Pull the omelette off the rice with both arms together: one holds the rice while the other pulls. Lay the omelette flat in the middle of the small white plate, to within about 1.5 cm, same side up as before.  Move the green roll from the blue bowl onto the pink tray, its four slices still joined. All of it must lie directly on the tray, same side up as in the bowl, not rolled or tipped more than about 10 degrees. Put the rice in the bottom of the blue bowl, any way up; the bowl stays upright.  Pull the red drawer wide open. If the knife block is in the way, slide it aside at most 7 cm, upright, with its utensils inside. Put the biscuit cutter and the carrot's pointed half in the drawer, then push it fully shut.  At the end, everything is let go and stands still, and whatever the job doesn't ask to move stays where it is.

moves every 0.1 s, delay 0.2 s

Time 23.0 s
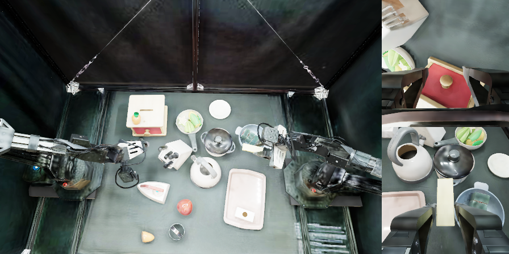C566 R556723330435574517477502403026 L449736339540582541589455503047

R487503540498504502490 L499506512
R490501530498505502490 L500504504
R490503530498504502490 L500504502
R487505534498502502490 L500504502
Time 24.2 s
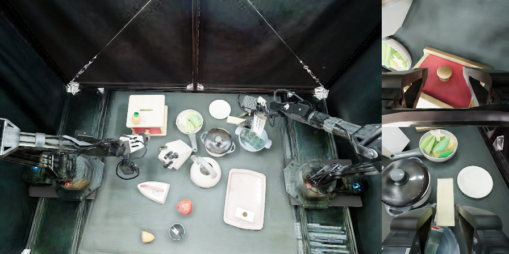C566 R543732363435574516476500403026 L448737343539582543590457500047

R487509529500503502490
R487510528500503501490
R484513532499503501490
R483514534500503501490
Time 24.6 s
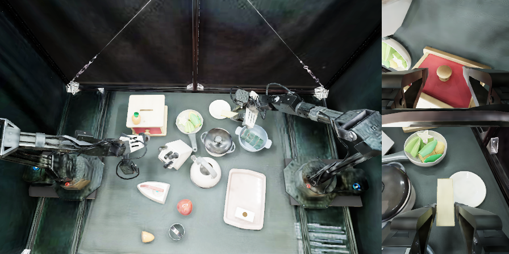C566 R538736371434574516476500403026 L448737344539582543590457500047

R487509528500502502490
R491510522
R493511519500503502490
R493511517500503502490
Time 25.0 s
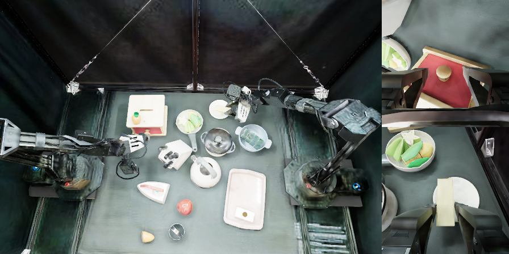C566 R533742381435574516476500403026 L448737344539582543590457500047

R494508515500503502490
R496503511
R499502508
R500503507
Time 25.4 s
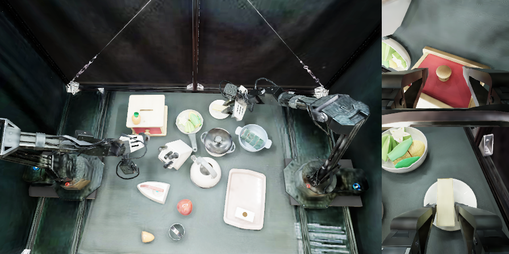C566 R531746383434574516475500403026 L448737344539582543590457500047

R500504507
R500504506
R500504507
R500503506
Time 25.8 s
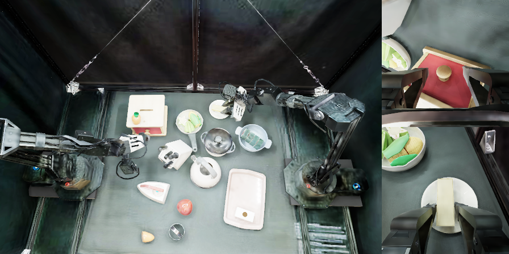C566 R531749384434574516476500403026 L448737344539582543590457500047

R501501506
R501498506
R501497505
R501496505
